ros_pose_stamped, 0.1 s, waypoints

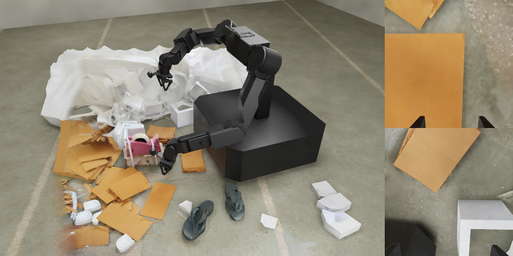R 360 -309 342, 11 1 -99, 10 -99 0, 60. L 493 156 99, 26 -7 -96, -56 -82 -9, 34. Camera 810 1493 1309, -27 -78 -56, -94 33 0
right_pose: {position: {x: 0.3603, y: -0.3092, z: 0.3424}, orientation: {x: -0.997, y: -0.051, z: -0.054, w: 0.002}}
right_gripper: {position: 0.0595}
left_pose: {position: {x: 0.4932, y: 0.1565, z: 0.0993}, orientation: {x: -0.945, y: 0.297, z: -0.135, w: 0.005}}
left_gripper: {position: 0.0338}

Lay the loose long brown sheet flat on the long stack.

right_pose: {position: {x: 0.3374, y: -0.3347, z: 0.3329}, orientation: {x: -0.997, y: -0.069, z: -0.039, w: 0.002}}
right_gripper: {position: 0.0599}
left_pose: {position: {x: 0.4913, y: 0.1556, z: 0.0744}, orientation: {x: -0.948, y: 0.293, z: -0.125, w: 0.016}}
